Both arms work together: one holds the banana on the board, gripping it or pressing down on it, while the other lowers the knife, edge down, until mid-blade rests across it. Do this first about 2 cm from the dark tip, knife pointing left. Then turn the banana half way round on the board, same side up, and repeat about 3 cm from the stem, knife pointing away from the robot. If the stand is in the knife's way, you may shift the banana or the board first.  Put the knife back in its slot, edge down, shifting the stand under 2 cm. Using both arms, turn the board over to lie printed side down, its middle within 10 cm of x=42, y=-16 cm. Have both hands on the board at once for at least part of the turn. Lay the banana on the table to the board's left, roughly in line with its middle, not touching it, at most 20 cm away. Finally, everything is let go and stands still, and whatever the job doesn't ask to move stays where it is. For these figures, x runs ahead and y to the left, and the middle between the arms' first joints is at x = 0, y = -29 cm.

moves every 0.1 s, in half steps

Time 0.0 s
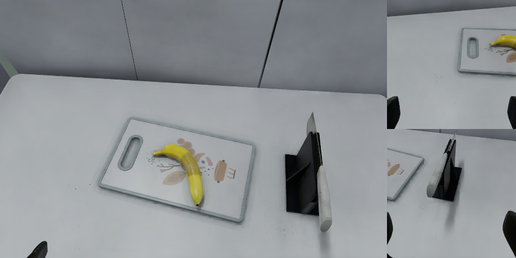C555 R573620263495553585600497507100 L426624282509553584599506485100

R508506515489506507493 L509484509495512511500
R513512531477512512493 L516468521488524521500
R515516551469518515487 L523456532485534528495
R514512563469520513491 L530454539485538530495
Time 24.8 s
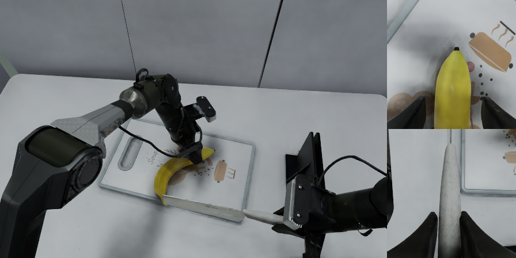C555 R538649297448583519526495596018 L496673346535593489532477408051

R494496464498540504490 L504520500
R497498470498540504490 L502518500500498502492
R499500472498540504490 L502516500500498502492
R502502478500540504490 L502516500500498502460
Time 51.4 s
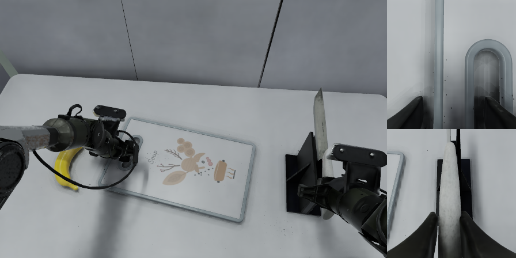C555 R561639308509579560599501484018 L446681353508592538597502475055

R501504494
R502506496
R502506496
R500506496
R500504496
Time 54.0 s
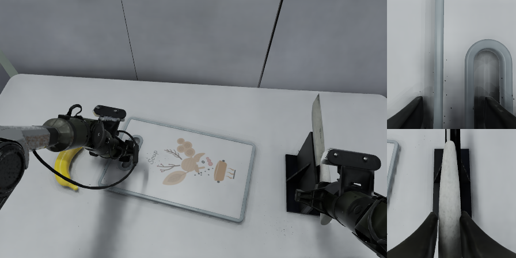C555 R561643307510582557599499484018 L446681353508592538597502475055

R502478498506502503490
R502478498506500503490
R502480498506500503490
R502486498
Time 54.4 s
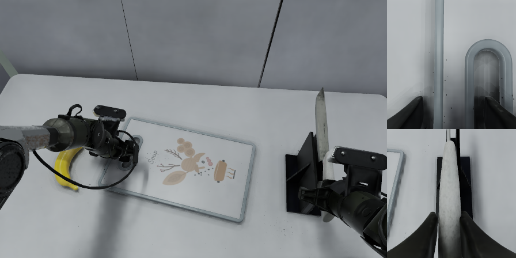C555 R561640307508579560599502484018 L446681353508592538597502475055

R500494498
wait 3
R500506496496500498490
R500514496492500497490
R502518496492502497490
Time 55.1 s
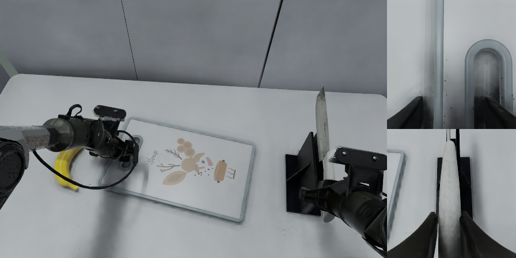C555 R561640307508579560599502484018 L446681353508592538597502475055

R500520498490502497490
R500522500490502497490
R500522500490500497490
R500522502491500495490
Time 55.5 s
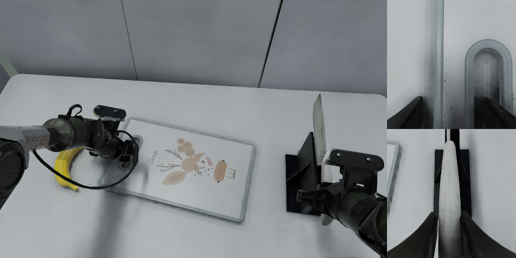C555 R561642307509582557599500484018 L446681353508592538597502475055

R498522504491500495490
R498522504492502497490
R500520504491502495490
R500500500500500500490
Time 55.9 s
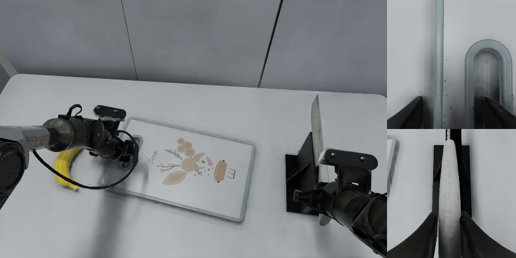C555 R561645307511583554599498484018 L446681353508592538597502475055

R500500500
hold
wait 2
R500506502496500498490
R502514502494502497490
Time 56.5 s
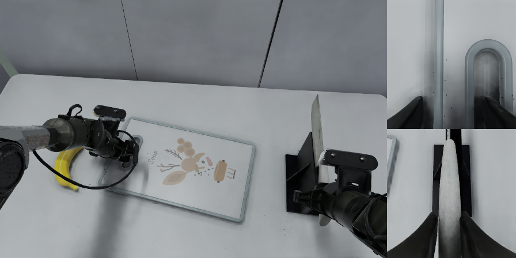C555 R561645307510583554599498484018 L446681353508592538597502475055

R502518502494502497490
R500522500491502495490
R502526500489502495490
R502528498487502495490
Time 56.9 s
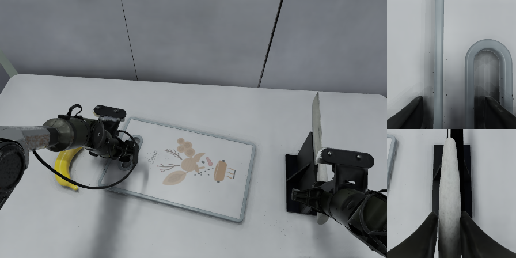C555 R561646308511584554599497484018 L446681353508592538597502475055

R504524496489502495490
R503522494492502497490
R505520491492502497490
R505518493492502497490
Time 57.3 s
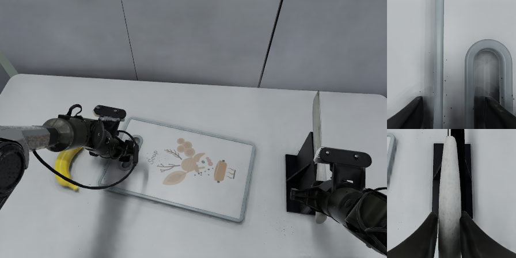C555 R560646308512584553599496485018 L446681353508592538597502475055

R505518491492502497490
R503518492492502497490
R503516492494502497490
R503512494494502499490
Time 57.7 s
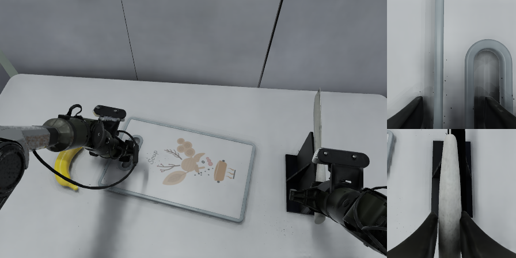C555 R560647308512585552599495485018 L446681353508592538597502475055

R504508496
R504506496
R502502496
hold
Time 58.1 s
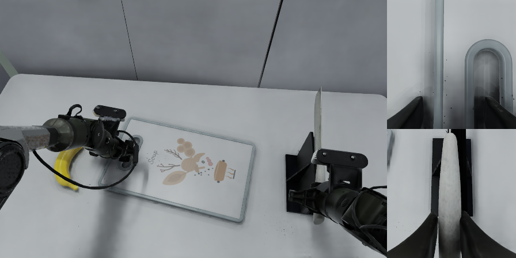C555 R560648308512585551599495485018 L446681353508592538597502475055

hold
hold
hold
R502494500498500502490
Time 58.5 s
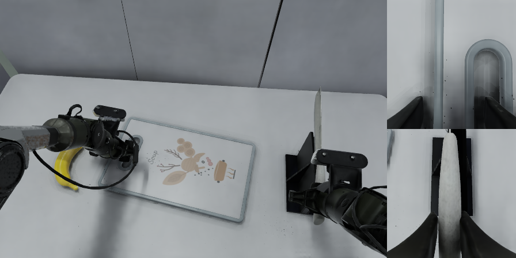C555 R560648308512586550599495485018 L446681353508592538597502475055

R500486500497502506490
R502480496491502507490
R503474494488502505490
R507472493488500503490
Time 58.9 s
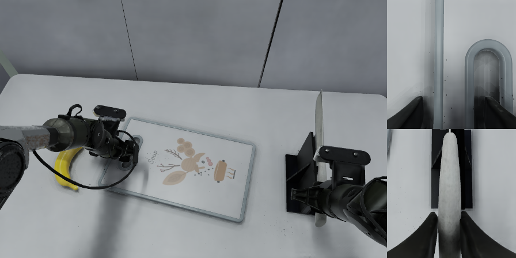C555 R561647306511590543599496484018 L446681353508592538597502475055

R508472497488500503490
R506472501490500505490
R501468512497498506490
R500474516
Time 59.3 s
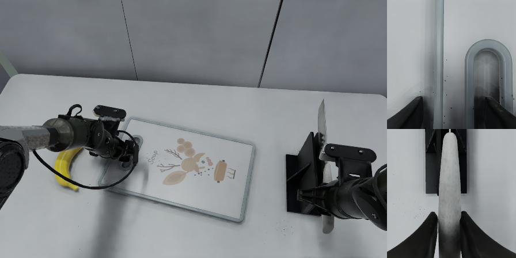C555 R562645303510594533599496484018 L446681353508592538597502475055

R498478518
R498480520508500501490
R498480522508500501490
R498480522508500501490
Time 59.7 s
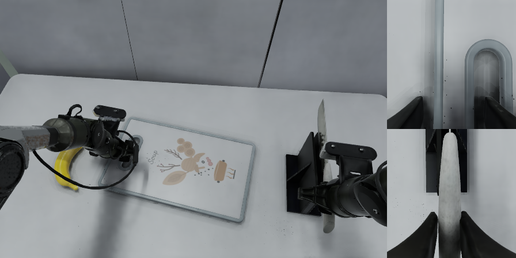C555 R562645303509594532599496484018 L446681353508592538597502475055

R498484518508500501490
R499490512506498501490
R499494508
R499494508
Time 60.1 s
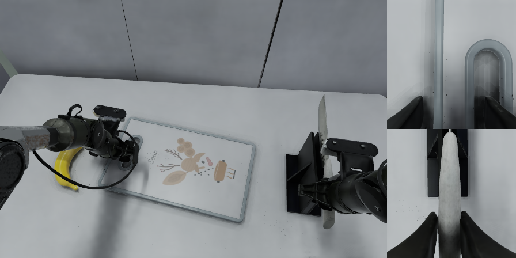C555 R562644305509594534599496484018 L446681353508592538597502475055

R498496504
R498496502
R500498502
hold
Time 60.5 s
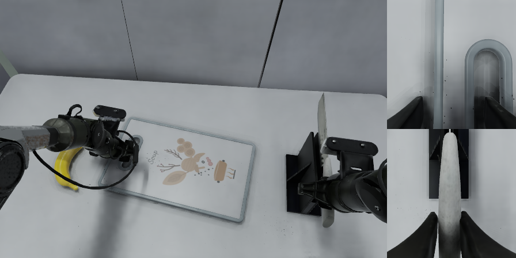C555 R562643305508593535599497484018 L446681353508592538597502475055

hold
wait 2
R500502500
R498506500
R498512498
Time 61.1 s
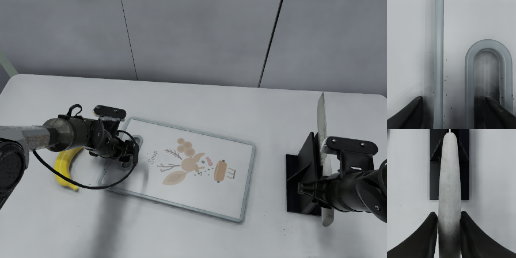C555 R562643306508593536599498485018 L446681353508592538597502475055

R500516498
R502522496
R501524494496502498490
R501526494492502499490
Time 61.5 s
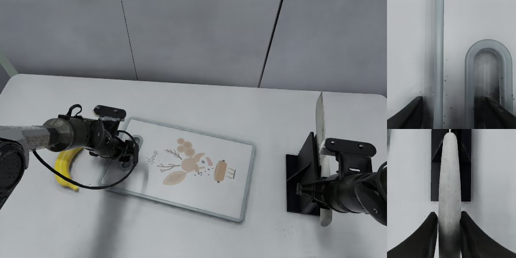C555 R562644306507593537599498485018 L446681353508592538597502475055

R501526494488502499490
R501524494486502499490
R501520494484502502490
R499514492480502502490
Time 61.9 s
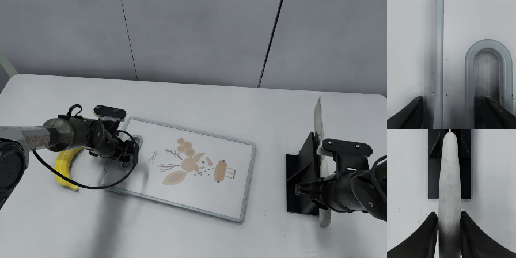C555 R562647306508594533599497485018 L446681353508592538597502475055

R499512490478500502490
R499512490478500502490
R499512490480500502490
R499512490482502502490
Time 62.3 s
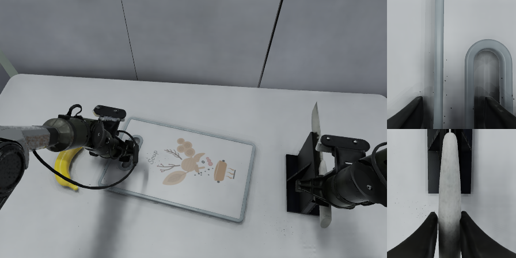C555 R562647306506597524599497485018 L446681353508592538597502475055

R499510492482502502490
R499510492486502501490
R499510490490500501490
R499510490492500501490
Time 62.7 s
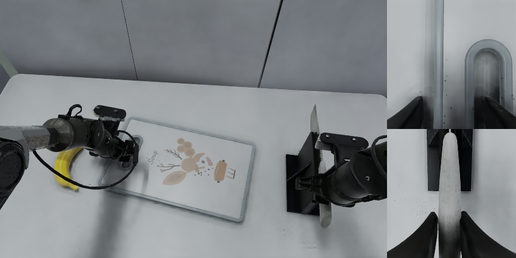C555 R562647306506598520599497485018 L446681353508592538597502475055

R499510490492502501490
R499508490492502501490
R499506492
R500504496
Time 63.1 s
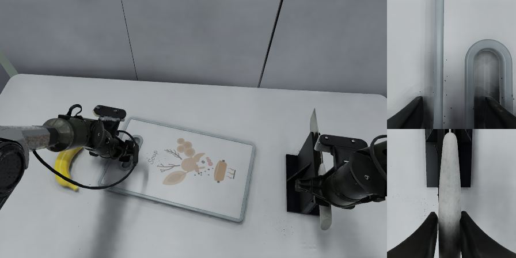C555 R562648305506598517599497485018 L446681353508592538597502475055

hold
hold
hold
hold
R500500500500500500528 L500500500502500500460
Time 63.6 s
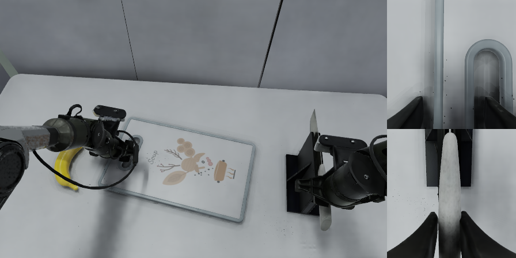C555 R562648305506598517599497485021 L446681353508592538597502475048

R500500500500500500528 L500498500502500500460
R500500500500500500521 L496498498500500500460
L496498498500500500465
R500482496 L496498498500500500465
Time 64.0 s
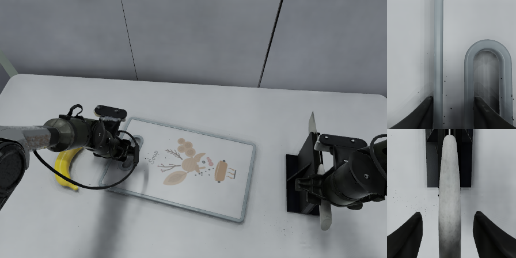C555 R562648305506598517599497485044 L446681353508592539597502474036

R499462494 L498498498500500500465
R499436492 L491464529505510510490
R497418488 L484432560508520519490
R485436495501506506500 L485412576511526525490
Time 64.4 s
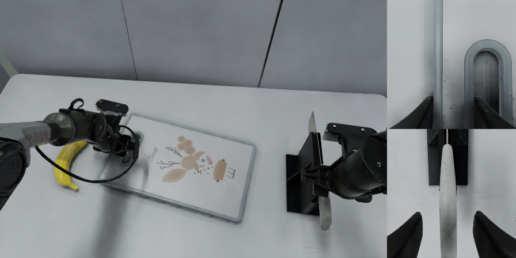C555 R562638305506598517599497483044 L446678357506592538595506470036

R476462502501512512500 L486406578513528527490
R467480509502516518500 L487408572515526525490
R475488507501514514500 L493432551512520517490
R473490509499514514500 L499430550514520517490
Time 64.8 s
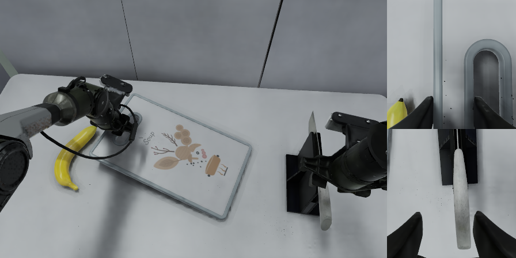C555 R558634306500598518597505477044 L444668366501591541590517459036

R471492511498518516500 L506420558516524519490
R465490513498520520500 L508408565518528520490
R463488514498522522500 L515400567520530522490
R461488516498522522500 L521398566522532522490
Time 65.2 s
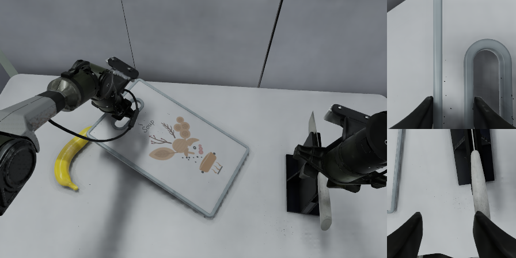C555 R553632309491598518593515467044 L445660375498589545582527449036

R465488515498522520500 L524402560522530520490
R465488515496522520505 L530400557524532520490
R464486518496524522505 L536396555524532520490
R465488515496522520500 L533402549524530518490
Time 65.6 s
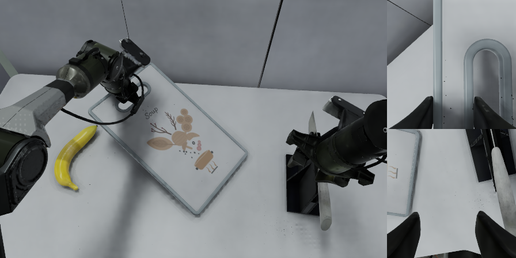C555 R548630311483597519588523458049 L449652382497586550572537441036

R465488515494522523500 L539398544526532518490
R463488516492524525500 L544394542528534517490
R469488515494520521500 L540402536525530514490
R467488515492522521500 L547398530527532513490
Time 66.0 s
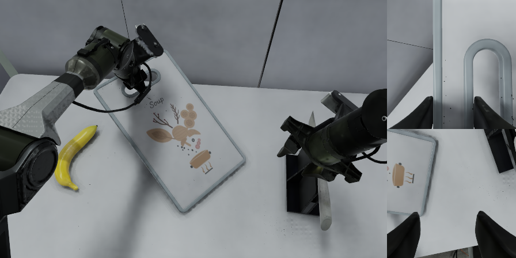C555 R542628314474595519579532447049 L455643388499582557557547433036

R465488515492524523500 L551392527529534513490
R471490511492520521500 L544402522527528511490
R469490511490522521500 L550396515529530511490
R467488515488524523500 L555390509533532509490
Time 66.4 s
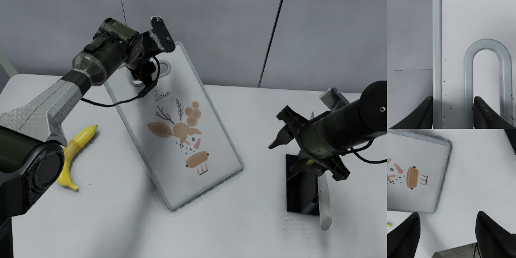C555 R536626316465592518567539437049 L463635391504577563542556429036

R473492513490520519500 L547400507531528507490
R471492511488520521500 L552390501535532509490
R467492511486522523500 L558380494539536508490
R473492511488518519500 L544388496535530505490
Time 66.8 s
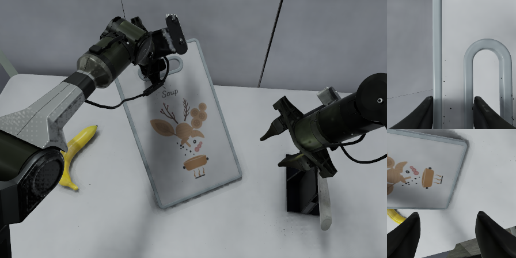C555 R532624318457589517557541429049 L471629390510573568530563428036

R473494511486520521505 L545384488539532504490
R471494511484522524505 L546378477541534504490
R475496507486518517500 L538388480536528500490
R475494509484520520500 L537384470540528500490
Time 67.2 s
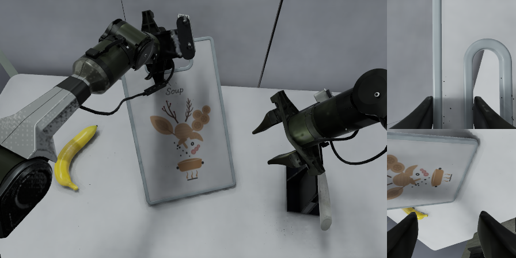C555 R527623320449585516543541419053 L478621387520565573514572432036

R473494509482520522500 L538380458544530498490
R477496506486516517500 L530388463540526496490
R477498506484518518500 L526386455544526496490
R475498507482520520500 L521384446546528495490
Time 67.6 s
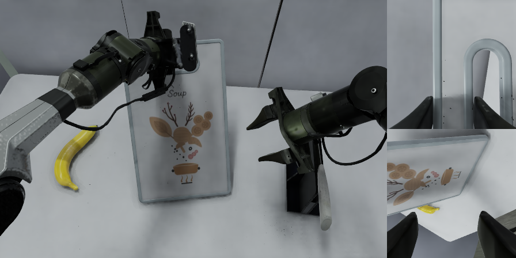C555 R523622321442581514531538413053 L482614379530556577505580440036

R477498506484518518500 L517390452544524494490
R479498508482518518500 L511392447546524493490
R479500510480520518500 L504394437548526493490
R481500510481518516500 L502398440546524493490
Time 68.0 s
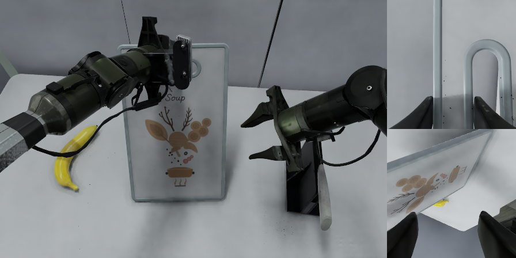C555 R519622323436576512520531407053 L483607370540544580500588452036

R479500508479518516500 L494404434546524493490
R479500508480518518500 L487408429547524491490
R480500506480518518500 L485412431545522491490
R482502506479516516505 L479420432545522491490
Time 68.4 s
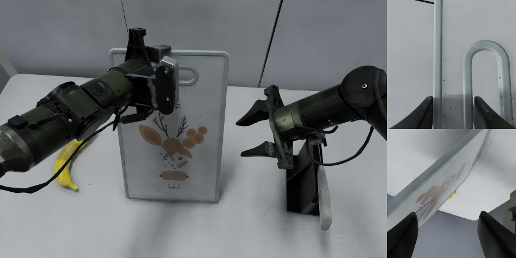C555 R516622324431572511509523403054 L482600358551530581498594467036

R484502506481516514505 L474428438541518492490
R486504505483514514500 L474434442537518492490
R486502505485512512500 L477442450534516495490
R490502503489510509500 L484446461528512495490
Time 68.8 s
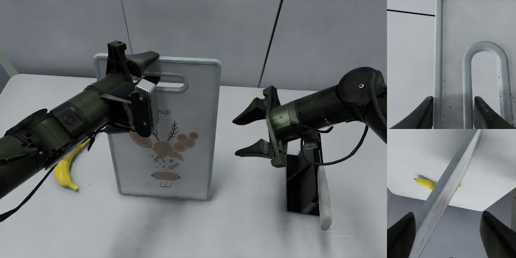C555 R514621325427568509502516401057 L478596350558518580498598480036

R486504505481514512500 L492452477522508496490
R483506510476518516500 L497454488516504496490
R485506508479516514500 L497456492516502496490
R485504510479516514500 L497456494514502497490
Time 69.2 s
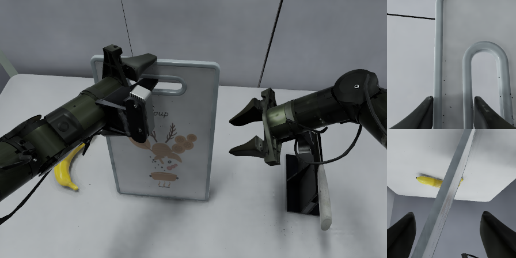C555 R512622326424564508494506400057 L478596349559516579498598482036

R485502510477516514500 L497456494514502497490
R487504509477516514500 L497456494514502497490
R487504511477518514500 L499458494514502497490
R487502513477518516500 L502462496512504497490
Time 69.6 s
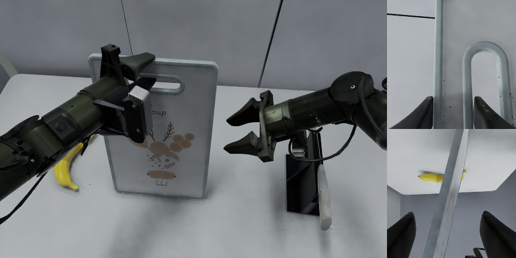C555 R510622328420560508487496401057 L477595349558516580496599483036

R487502513477518516500 L504468496510504495490
R491504509483512512500 L504472498505502491490
R494502505490508505500 L504478498503502492490
R496502500494504503500 L504480498501500492490
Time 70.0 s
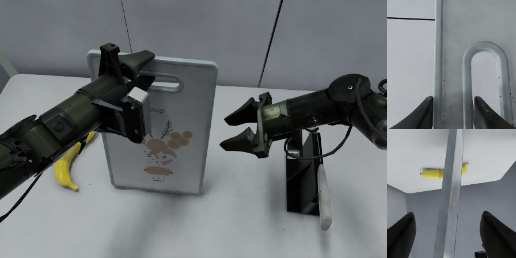C555 R509622330417556508481487403057 L477593348559514579494599487036

R498502500496504502500 L504482500501500492490
L502486500501500492490
L500492500
hold
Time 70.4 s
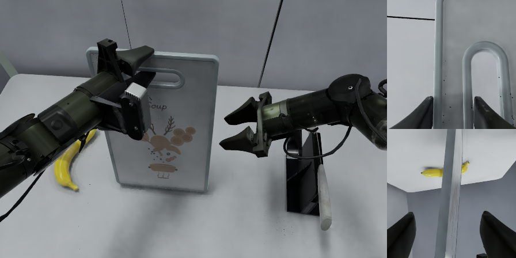C555 R508622330417555509481487403057 L477591348560511580498599488036

hold
hold
hold
hold
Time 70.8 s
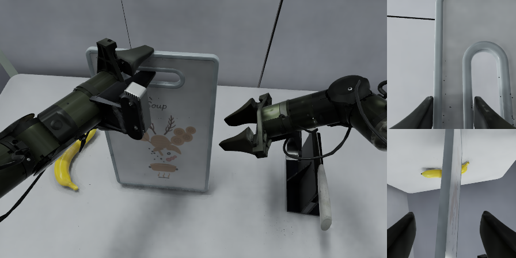C555 R508623330417555509480486403057 L477591348559511580498599488036

hold
hold
R473508507494498501500
R445516515490496501500
R449514513492496501500
